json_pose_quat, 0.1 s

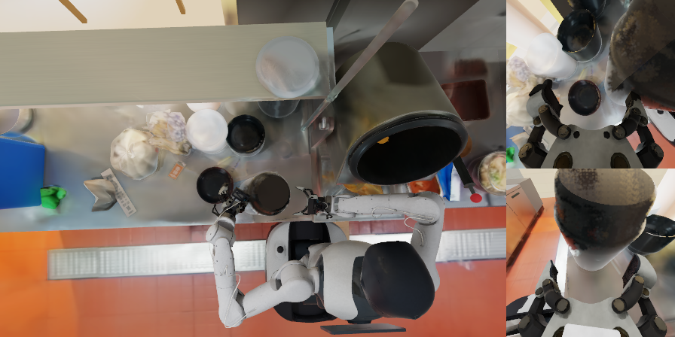R 300 213 254, 11 97 -20, 99 -11 0, 121. L 351 468 304, 72 -24 -64, -53 -80 -29, 120. Camera 367 400 1579, 7 0 -100, -3 -100 0
{"right": {"position": [0.300, 0.213, 0.254], "rotation": [0.421, -0.577, -0.515, -0.474], "gripper": 0.121}, "left": {"position": [0.351, 0.468, 0.304], "rotation": [0.014, -0.849, 0.319, -0.421], "gripper": 0.120}}

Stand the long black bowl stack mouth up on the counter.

{"right": {"position": [0.302, 0.211, 0.253], "rotation": [0.420, -0.580, -0.509, -0.479]}, "left": {"position": [0.356, 0.467, 0.304], "rotation": [0.013, -0.849, 0.319, -0.422], "gripper": 0.121}}
